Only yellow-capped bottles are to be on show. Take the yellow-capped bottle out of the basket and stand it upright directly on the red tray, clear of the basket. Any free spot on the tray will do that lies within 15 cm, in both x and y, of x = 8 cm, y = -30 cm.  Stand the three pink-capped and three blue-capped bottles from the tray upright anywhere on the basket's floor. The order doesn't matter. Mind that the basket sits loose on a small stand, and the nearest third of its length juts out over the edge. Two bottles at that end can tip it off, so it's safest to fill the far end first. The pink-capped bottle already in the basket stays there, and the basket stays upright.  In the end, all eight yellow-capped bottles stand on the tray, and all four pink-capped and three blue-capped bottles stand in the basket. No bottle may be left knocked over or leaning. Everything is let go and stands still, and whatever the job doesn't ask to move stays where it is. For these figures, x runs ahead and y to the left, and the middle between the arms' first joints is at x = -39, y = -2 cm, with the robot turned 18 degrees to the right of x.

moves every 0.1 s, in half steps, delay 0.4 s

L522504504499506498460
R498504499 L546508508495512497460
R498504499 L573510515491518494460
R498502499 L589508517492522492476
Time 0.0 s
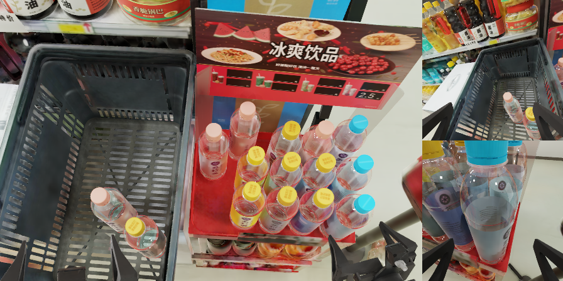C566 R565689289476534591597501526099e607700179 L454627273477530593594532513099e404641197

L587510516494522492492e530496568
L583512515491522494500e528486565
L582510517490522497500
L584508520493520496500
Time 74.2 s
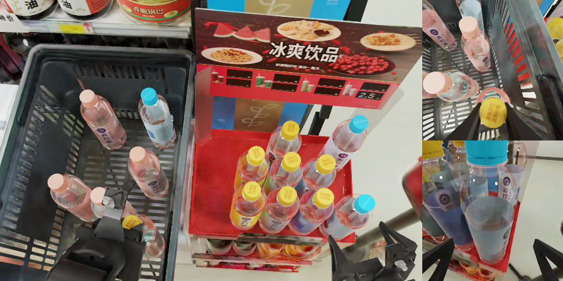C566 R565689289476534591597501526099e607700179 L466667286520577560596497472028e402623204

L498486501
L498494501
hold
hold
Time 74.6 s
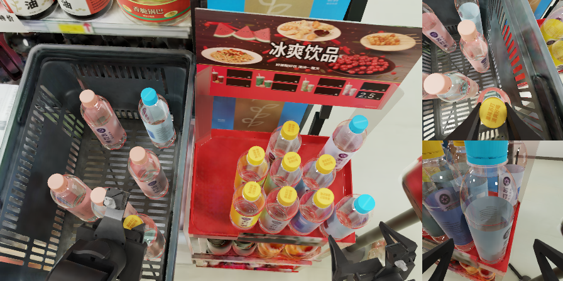C566 R565689289476534591597501526099e607700179 L467665286521576561596497471028e402623204

hold
L500474500
L498450499
L497412503
L495394503
L495384503
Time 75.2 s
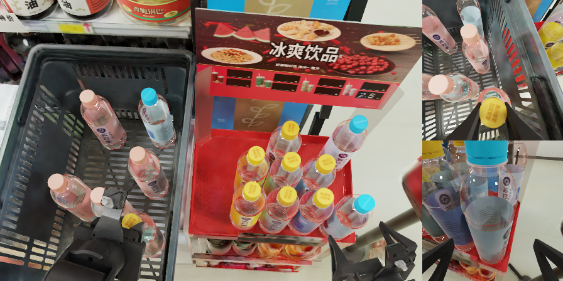C566 R565689289476534591597501526099e607700179 L466664286521577561596497471028e402621203

L495386503
L495388505
L494390507
L493388511e508458510
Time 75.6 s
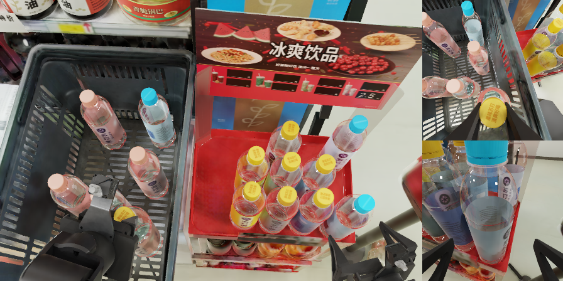C566 R565689289476534591597501526099e607700179 L466644286521577561596497471028e402614203

L496388515
L507394522
L513400528
L527432546e533438542
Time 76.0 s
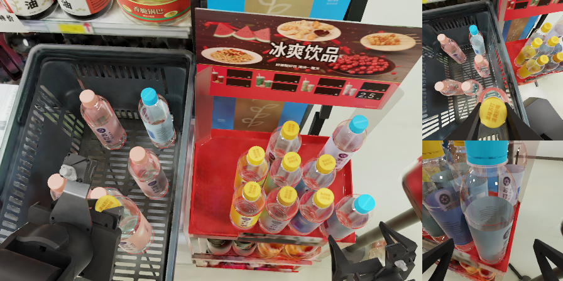C566 R565689289476534591597501526099e607700179 L465623284520577561596498471028e402604203

L540460560e540442552
L543494567495494503490
L546510570496494501490
L548512570
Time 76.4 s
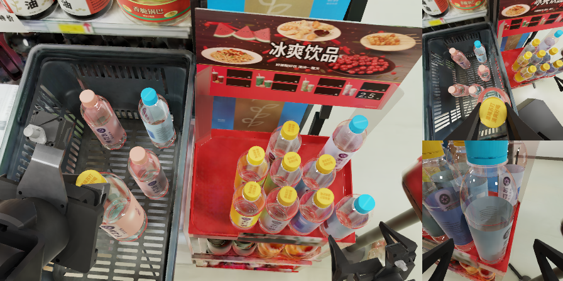C566 R565689289476534591597501526099e607700179 L468603287522574563595497470028e406595207

L546508570e551472559
L544508569e554470555
L543506567495494503490
L546504568
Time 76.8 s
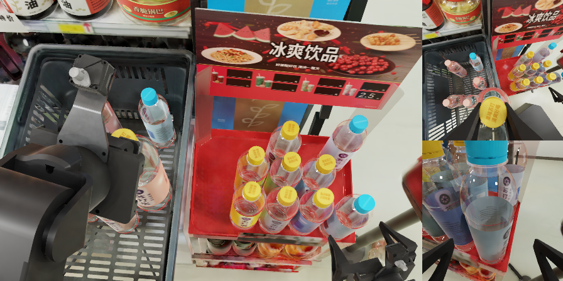C566 R565689289476534591597501526099e607700179 L477602298521575562596498471028e413588218

L548506570
L544506569
L542508571499494502490
L542512571499494504490
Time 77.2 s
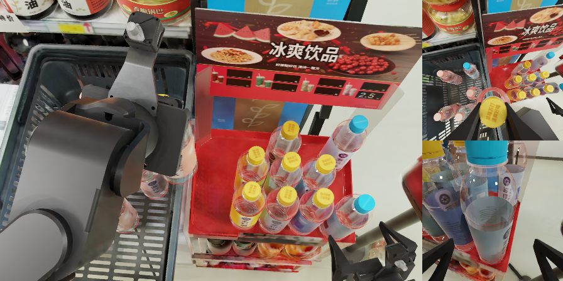C566 R565689289476534591597501526099e607700179 L487603309520576561596498471028e423584228

L544512569497494503490
L544516569498494501490
L542518569499494502490
L530542558498494501490
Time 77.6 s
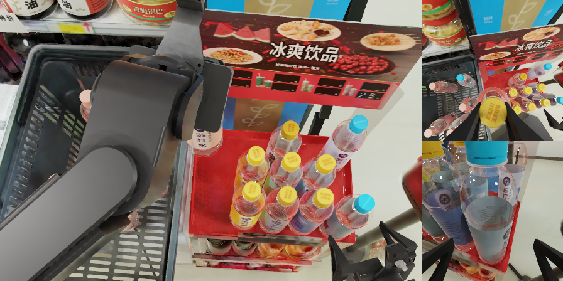C566 R565689289476534591597501526099e607700179 L496603320519576562596498472028e434583237

L524566550495494503490
L508590531495496503490
L501596519497496503490
L498592506
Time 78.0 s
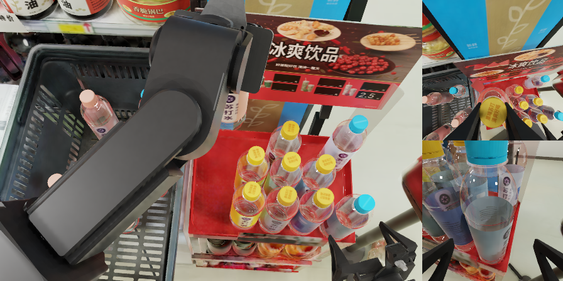C566 R565689289476534591597501526099e607700179 L506604331519575563596499473028e445583244

L502590501
L498588499
L491590502
L487592501
